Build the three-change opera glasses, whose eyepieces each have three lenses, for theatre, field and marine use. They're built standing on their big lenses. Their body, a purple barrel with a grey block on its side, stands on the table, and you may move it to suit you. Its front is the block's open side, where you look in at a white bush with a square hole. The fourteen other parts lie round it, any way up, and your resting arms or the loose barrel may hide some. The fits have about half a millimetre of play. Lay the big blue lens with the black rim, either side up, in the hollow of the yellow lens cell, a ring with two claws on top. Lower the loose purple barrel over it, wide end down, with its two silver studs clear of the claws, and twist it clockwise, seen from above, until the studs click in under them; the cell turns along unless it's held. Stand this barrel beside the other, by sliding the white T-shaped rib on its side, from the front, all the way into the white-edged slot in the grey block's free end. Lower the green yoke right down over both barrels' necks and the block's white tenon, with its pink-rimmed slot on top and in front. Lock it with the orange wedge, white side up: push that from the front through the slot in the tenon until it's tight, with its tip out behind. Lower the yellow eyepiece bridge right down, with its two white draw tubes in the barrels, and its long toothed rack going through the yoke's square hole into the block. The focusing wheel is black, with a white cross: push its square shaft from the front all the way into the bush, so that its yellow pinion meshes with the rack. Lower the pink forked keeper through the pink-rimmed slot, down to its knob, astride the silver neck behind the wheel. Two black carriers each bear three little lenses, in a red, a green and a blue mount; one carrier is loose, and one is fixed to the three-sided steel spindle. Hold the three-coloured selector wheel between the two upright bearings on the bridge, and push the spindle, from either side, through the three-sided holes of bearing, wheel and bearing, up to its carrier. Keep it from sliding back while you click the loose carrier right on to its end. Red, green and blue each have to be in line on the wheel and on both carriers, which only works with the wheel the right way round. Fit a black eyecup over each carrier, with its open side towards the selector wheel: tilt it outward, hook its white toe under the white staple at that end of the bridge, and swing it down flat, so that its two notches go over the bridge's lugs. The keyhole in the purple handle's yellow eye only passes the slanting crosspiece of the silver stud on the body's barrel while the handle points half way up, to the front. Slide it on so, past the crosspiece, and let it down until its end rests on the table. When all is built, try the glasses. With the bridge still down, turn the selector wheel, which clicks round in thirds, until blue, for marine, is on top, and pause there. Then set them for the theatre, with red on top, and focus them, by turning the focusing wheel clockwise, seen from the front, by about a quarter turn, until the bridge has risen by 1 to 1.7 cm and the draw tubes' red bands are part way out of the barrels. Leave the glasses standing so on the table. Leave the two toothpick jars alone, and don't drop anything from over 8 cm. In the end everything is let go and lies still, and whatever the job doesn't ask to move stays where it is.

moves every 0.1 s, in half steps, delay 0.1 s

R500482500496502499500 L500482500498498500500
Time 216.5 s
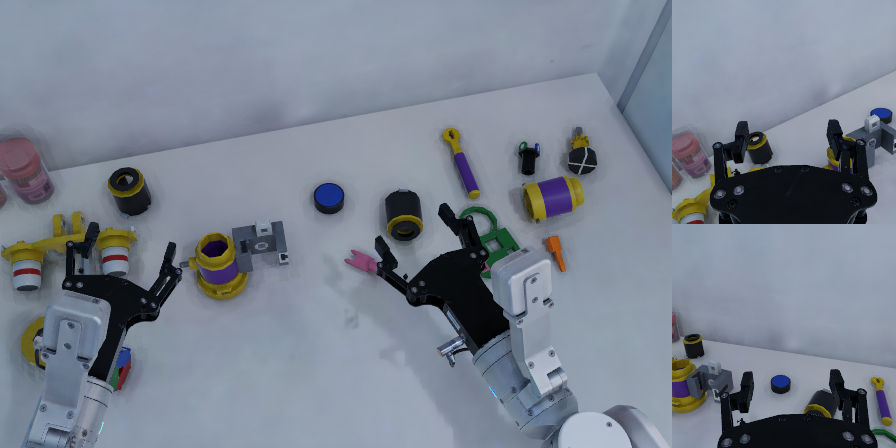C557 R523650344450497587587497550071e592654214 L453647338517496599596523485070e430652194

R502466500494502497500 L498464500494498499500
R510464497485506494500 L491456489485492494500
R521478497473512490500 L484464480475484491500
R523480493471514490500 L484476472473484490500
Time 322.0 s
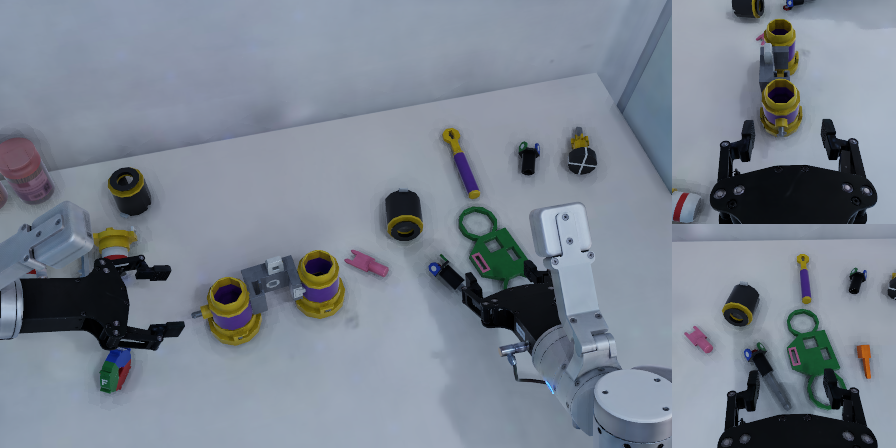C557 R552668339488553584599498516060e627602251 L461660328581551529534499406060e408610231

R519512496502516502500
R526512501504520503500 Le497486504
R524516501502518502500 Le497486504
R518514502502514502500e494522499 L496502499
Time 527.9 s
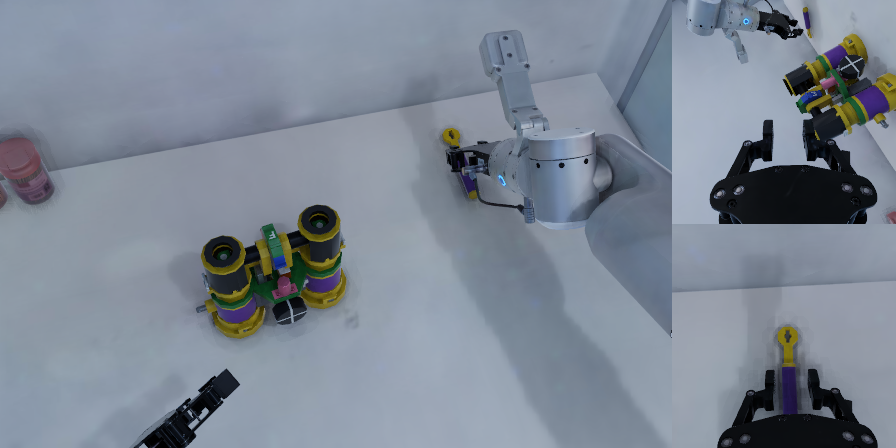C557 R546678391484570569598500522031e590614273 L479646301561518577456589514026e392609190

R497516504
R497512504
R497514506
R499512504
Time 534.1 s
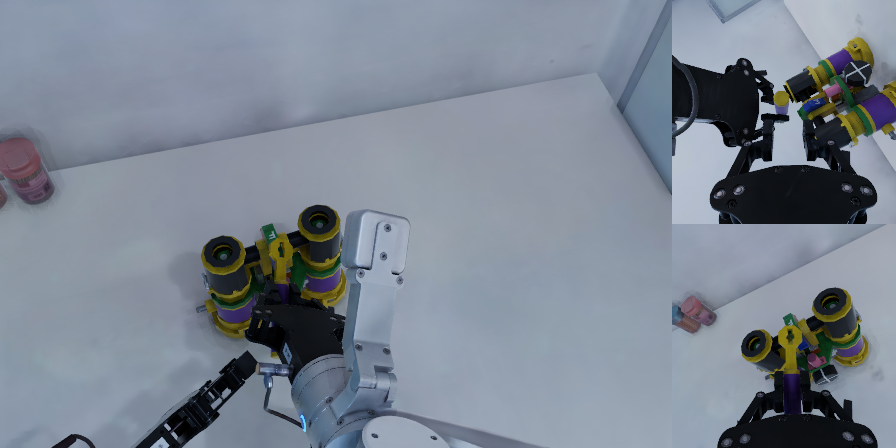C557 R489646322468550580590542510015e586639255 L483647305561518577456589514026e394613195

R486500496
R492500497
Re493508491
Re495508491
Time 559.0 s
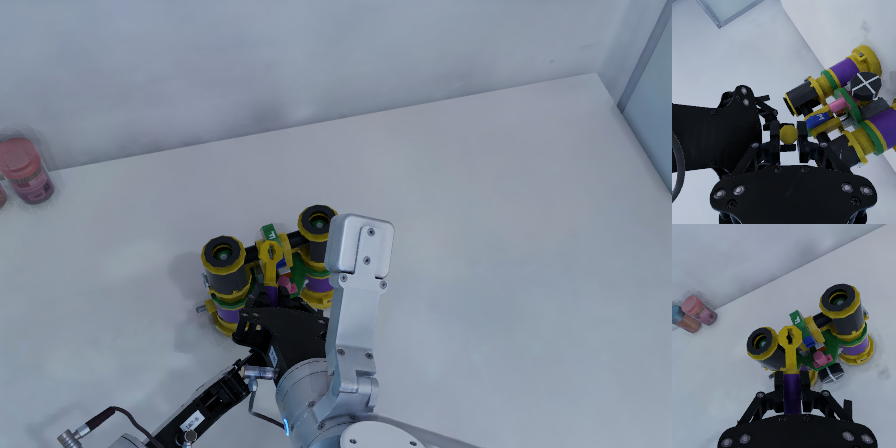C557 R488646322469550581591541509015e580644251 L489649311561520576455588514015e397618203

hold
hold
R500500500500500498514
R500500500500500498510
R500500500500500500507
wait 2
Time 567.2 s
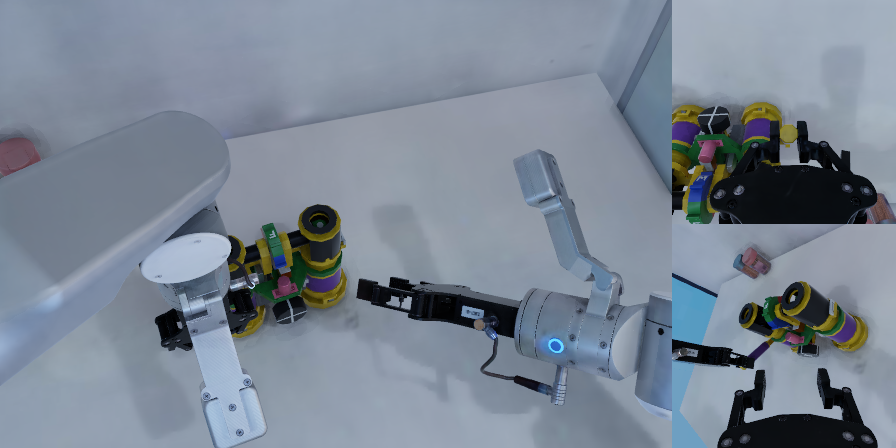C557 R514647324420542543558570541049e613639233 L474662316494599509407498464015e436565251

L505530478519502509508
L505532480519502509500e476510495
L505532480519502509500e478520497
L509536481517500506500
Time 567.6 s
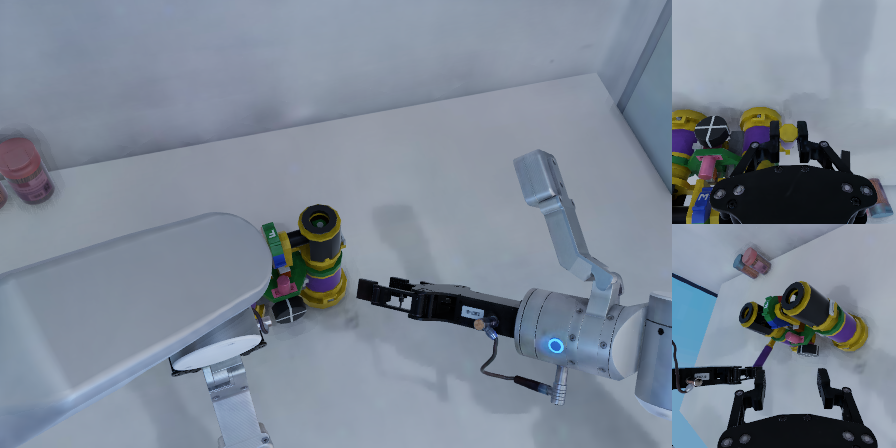C557 R514647324420542543558570541049e613639233 L475668314486595527407497463015e434565250

L506538483517502506500
L504538486517502508500
L504538488519502509500
L503538490519502509500e497540510
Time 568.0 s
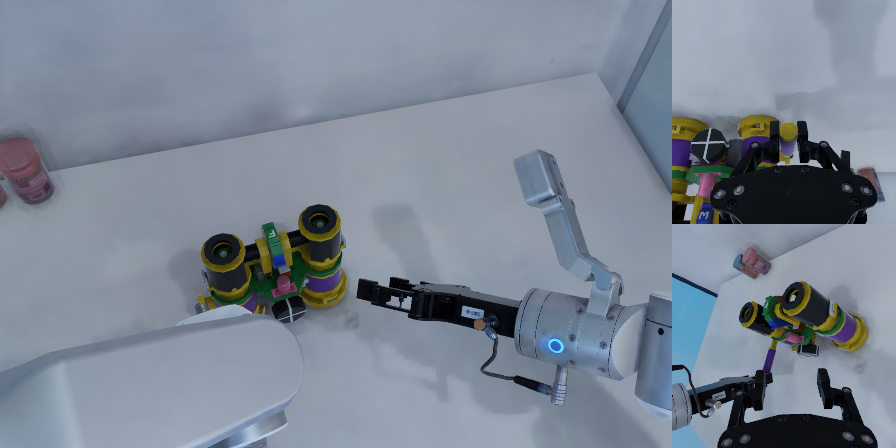C557 R514647324420542543558570541049e613639233 L475675313481589541407497463015e433569251

L503536492515502508500e493546509
L505528491508500503500
L503522492506502503500
L501520494507502505500
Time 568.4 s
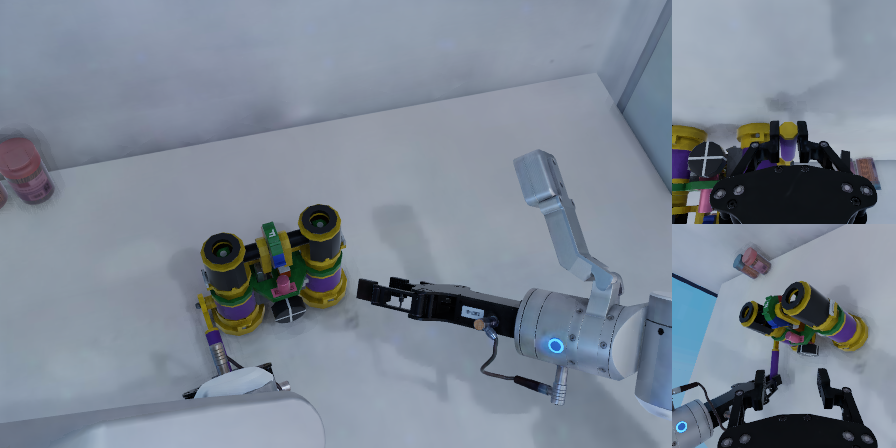C557 R514647324420542543558570541049e613639233 L475679313477584549407497462015e433574252

L501520494507502505500e496532503
L503520496508502503500e492536503
L505518495
L503516494504500503500
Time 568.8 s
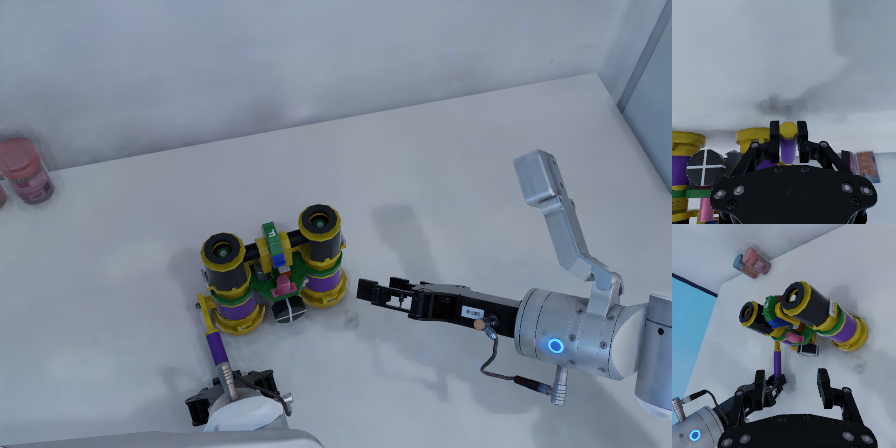C557 R514647324420542543558570541049e613639233 L475682314476581553407497462015e433578253

L500514498506500503500
L501512496
L501508494e494514499
L503504496e494512499
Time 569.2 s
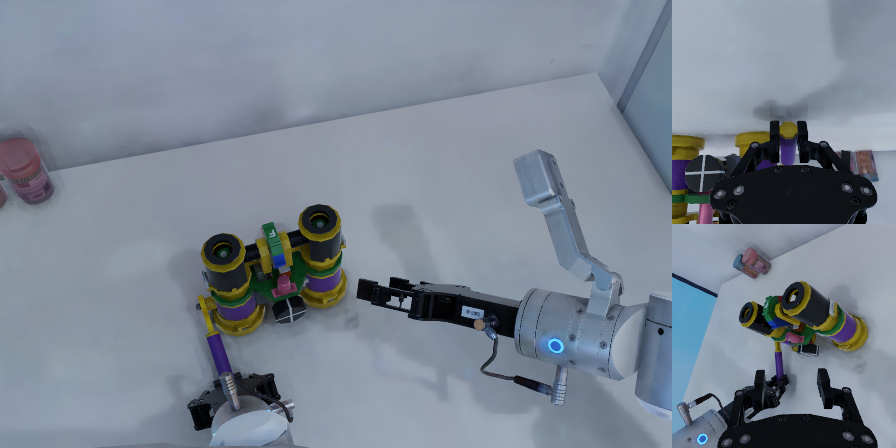C557 R514647324420542543558570541049e613639233 L475683314475579555407497462015e434580253

L503504494
L503504496
L503504496
L501502496
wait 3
L500500498500500500516
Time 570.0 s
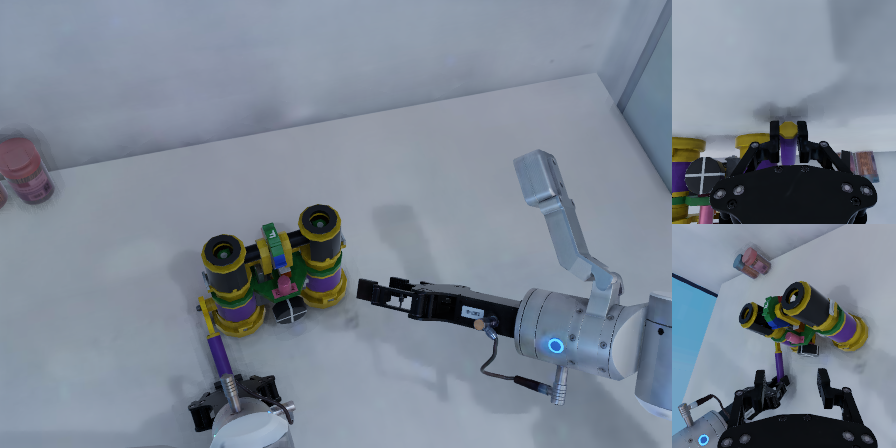C557 R514647324420542543558570541049e613639233 L475684313475580555407497462017e433581253

L500500498500500500516
L500500502502500500511
hold
hold
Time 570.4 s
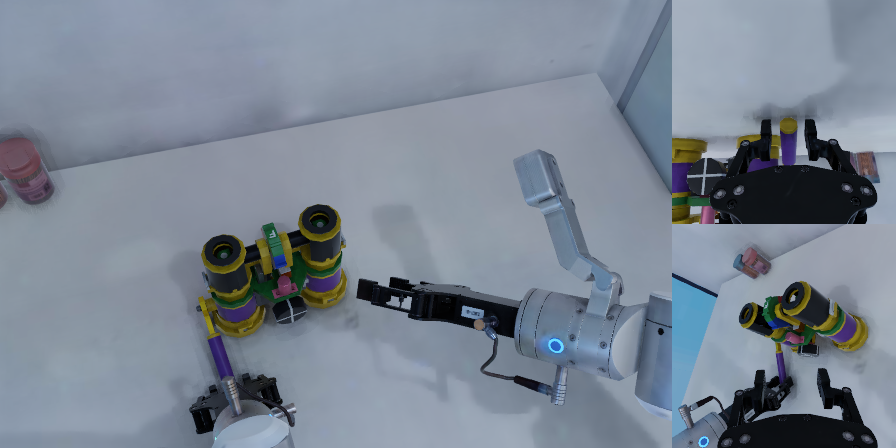C557 R514647324420542543558570541049e613639233 L475684313475580555407497463030e433580253

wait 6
R490496503515506496500 L503482494
R477492507527514493500 L506462489
R464492497529514496495 L499442494
R464494495527512495495 L486430498
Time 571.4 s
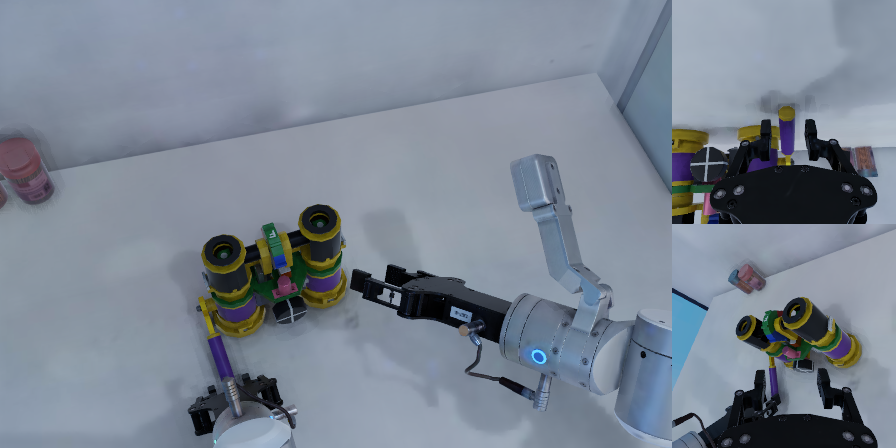C557 R510645327427536558566558547046e611641231 L475676311475580555407497463030e431576251

R475498493516508498500 L486446500
R478498495516508498495 L470464514500500500507
R480498501521510495495 L450472524500500500507
R472498496519508496500 L442468531
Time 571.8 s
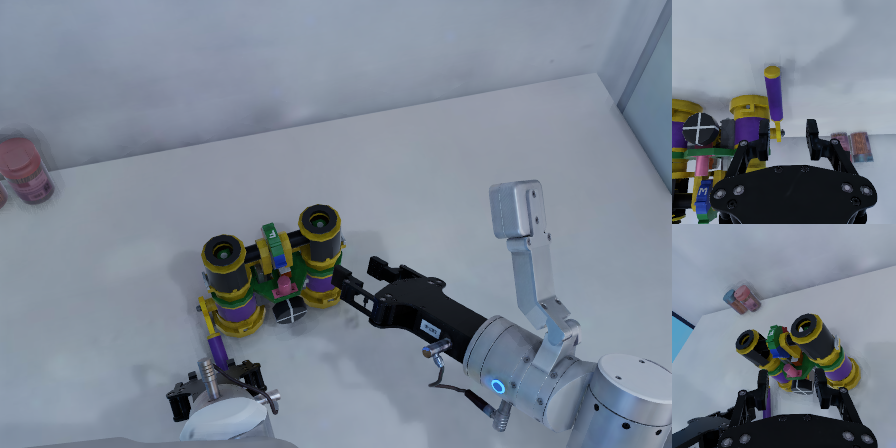C557 R507644328433528568571548551041e608644228 L468669314475580555407497463036e426570247

R474496499519510496495 L439472532500498500507
R474496499521512497500 L437474536500498500507
R474496497521510497500 L439478534
R470498498523510497495 L441478533502498500508
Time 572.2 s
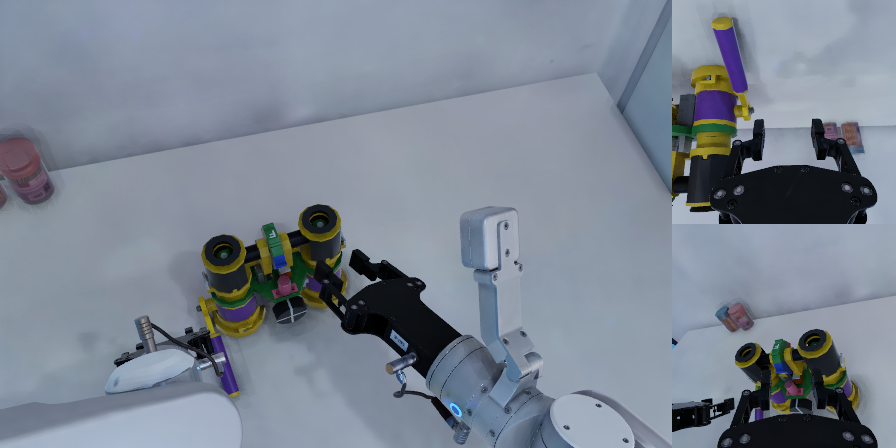C557 R502642328440518578577537551036e603647228 L456664320475580555407496463044e419568243

R469498504529514496495 L439478532502500500507e465508475
R465500504529516494492 L448480529e467512477
R463500505529516494494 L459488521
R463498507531516494500 L480494512
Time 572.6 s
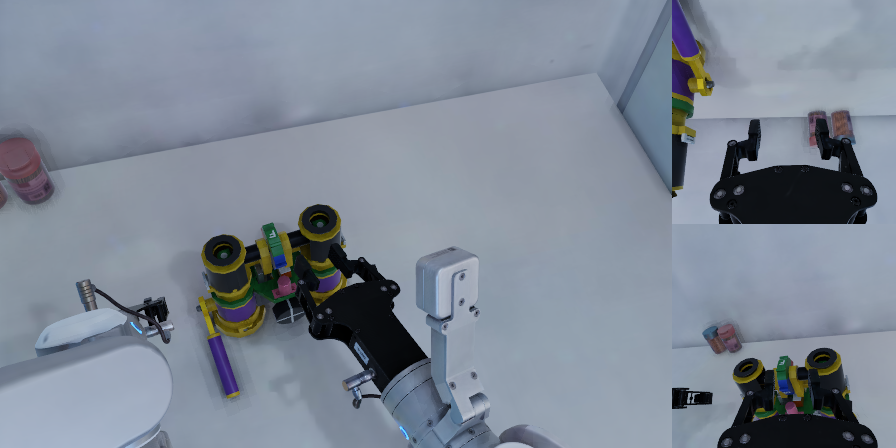C557 R497641330449503586584523549029e597650228 L448661325475580555407496463049e415569240

R464502509531516494500 L491496505
R468506512527514495500
R474510513523512495500
R480506512519510496500 Le492510497
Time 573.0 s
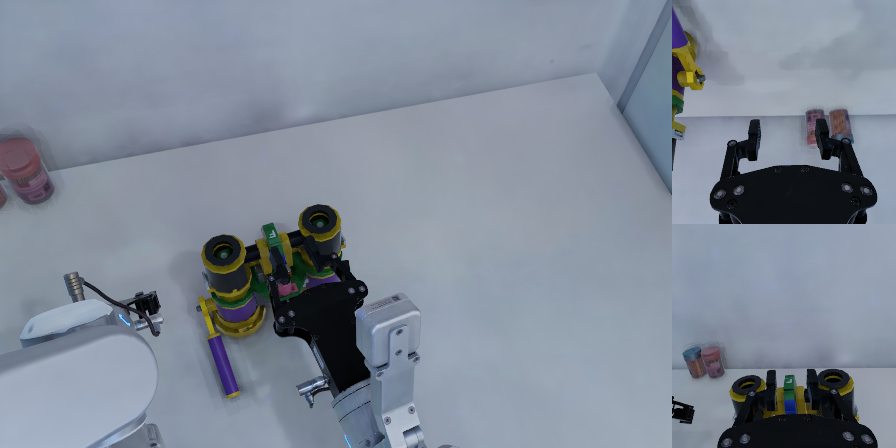C557 R492642332459486590590509543028e589652229 L447661326475579555407496463049e414569239

R489504507508506499500 Le492512497
R493504505506504499500
R493504507510506497500
R491508511510506497500
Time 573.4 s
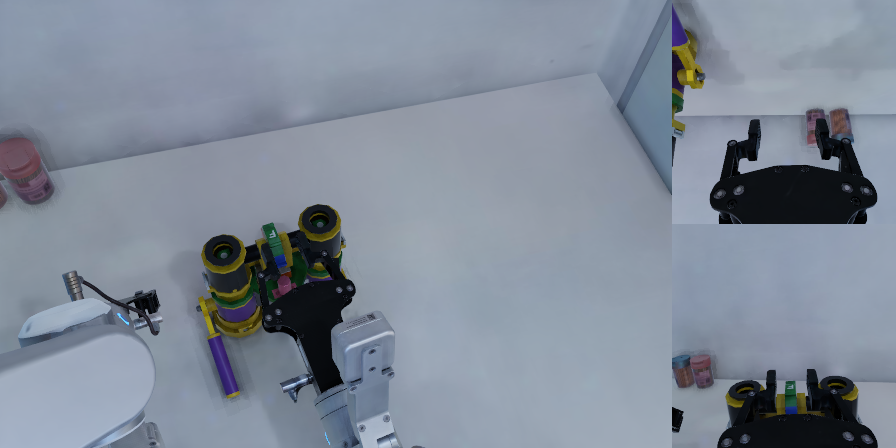C557 R491643334462480590592504539028e584653231 L447661326475579555407497463049e414570239

R491508511510506499500
R493506509508504499500
R494504503
hold
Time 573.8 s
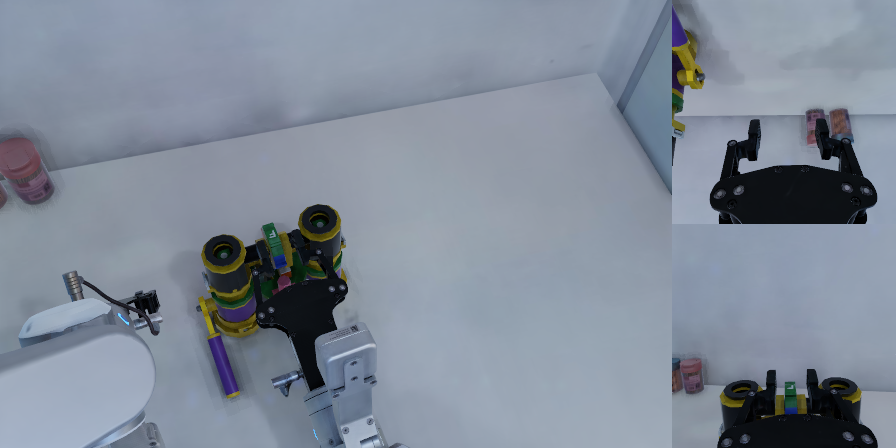C557 R489644336464475590593501537028e581653232 L447661326475579555407497463049e413570239

hold
hold
R495504507
R494510513
R494510515
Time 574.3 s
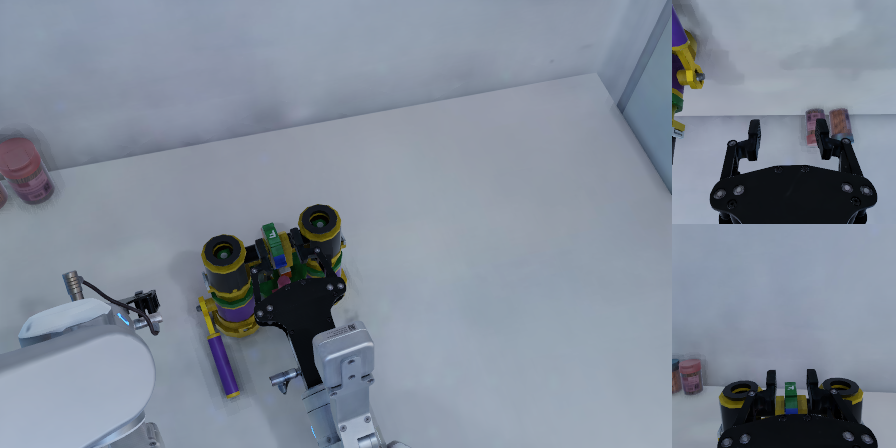C557 R489645337464475590593501537028e579653233 L447661326475579555407497463049e413570239

R494508511
R495508509
R494508511
R495506509
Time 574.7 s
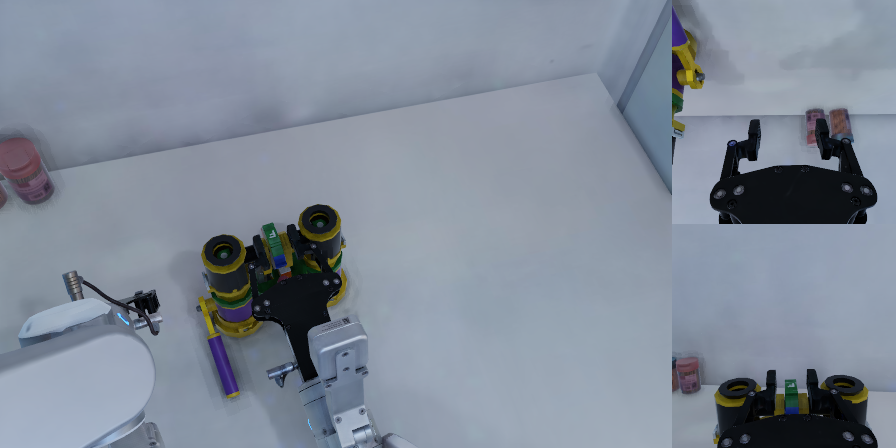C557 R488647339464475590593501537028e578653234 L447661326475579555407497463049e413570239

R497504508
R497506508
R497504504498500500471
R500500502498500500471
